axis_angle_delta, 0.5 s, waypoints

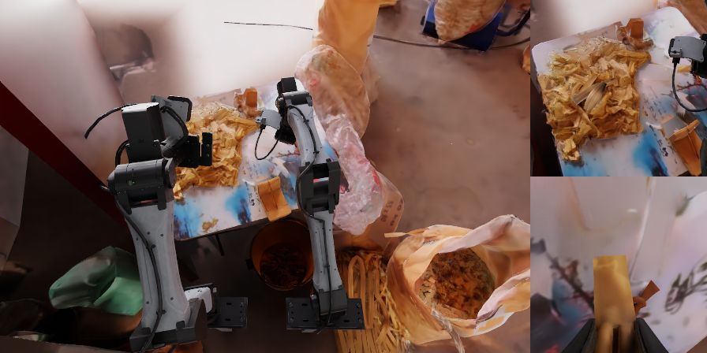R 538 -62 87, 25 4 -97, 92 -32 23, 23. L 307 178 399, 77 -7 -63, -10 -100 -1, 98. Camera -101 0 974, 48 1 -88, 1 -100 0

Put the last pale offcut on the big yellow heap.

right position: -0.1 0.0 2.3; rotation: 0.35 -0.94 -0.08 2.0; gripper: 1.9
left position: 0.0 0.0 0.0
